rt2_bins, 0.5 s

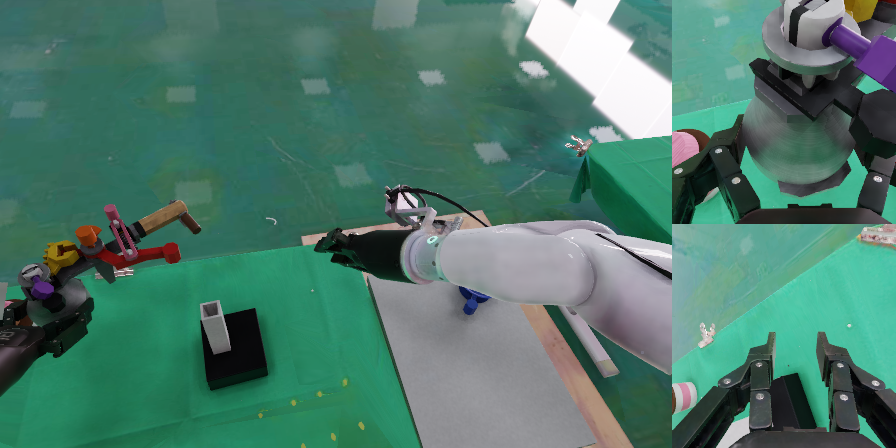R 645 -168 181, 62 36 -70, -28 -73 -62, 34. L 618 256 171, 85 -18 -50, -22 -98 -1, 80. Camera 220 -48 763, 63 -19 -75, -20 -98 7

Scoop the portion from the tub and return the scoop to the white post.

0 128 128 128 128 128 128 165 141 168 121 127 130 161 79
